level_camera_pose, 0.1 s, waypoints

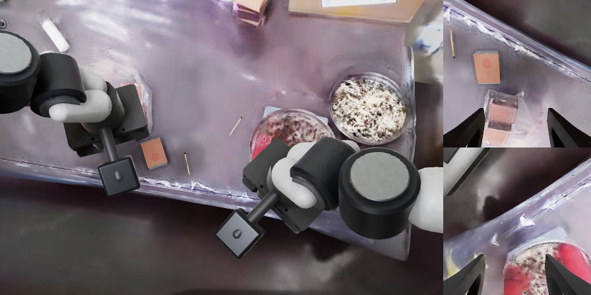R 82 603 145, 0 100 -1, -70 1 71, 50. L -155 615 240, -1 100 0, -95 -1 -32, 51. Camera 739, 0 94 35, 100 0 0
R520651286500600499430501571050 L461654310499600500405499468051

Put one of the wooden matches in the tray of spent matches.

R511651289499600500419500558043 L456651307500600500406500467051
